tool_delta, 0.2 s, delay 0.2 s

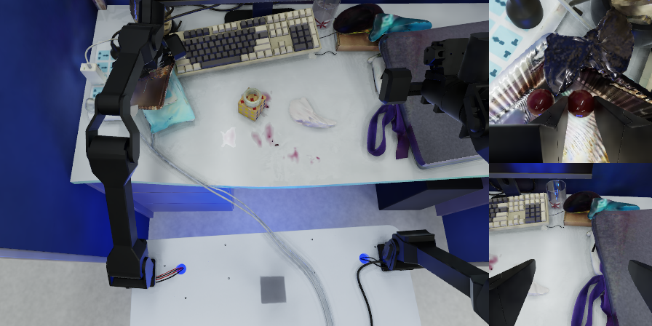R 340 558 373, -6 65 76, 100 2 7, 86. L -263 771 544, -28 88 39, 84 3 54, 22. Camera 835, 0 95 31, 100 0 0

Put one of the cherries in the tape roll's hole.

R500500500 L500500487500500500501
